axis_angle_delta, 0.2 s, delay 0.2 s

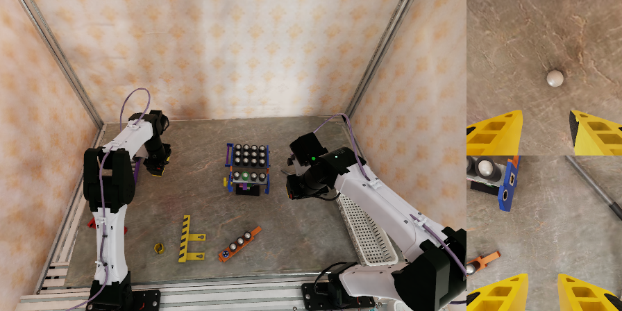R 257 -209 181, 30 4 -95, 15 -99 1, 24. L 450 249 57, 3 0 -100, 97 -23 3, 41. Camera -119 16 833, 62 -4 -78, -5 -100 2

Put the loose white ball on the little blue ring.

right position: 0.0 0.0 0.0; gripper: 2.4
left position: 0.8 0.8 0.4; rotation: -0.04 0.25 0.97 6.7; gripper: 4.2
